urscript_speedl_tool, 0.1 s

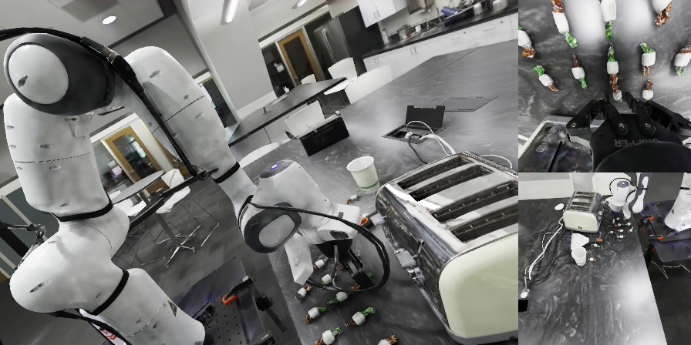R 6 497 456, 16 99 1, -8 1 100, 42. Camera 512, -17 31 93, 88 47 0

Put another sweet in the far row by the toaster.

speedl(in_tool([-0.078, 0.135, -0.125, 0.06, -0.04, 0.07]), a=5)
rq_move(133)
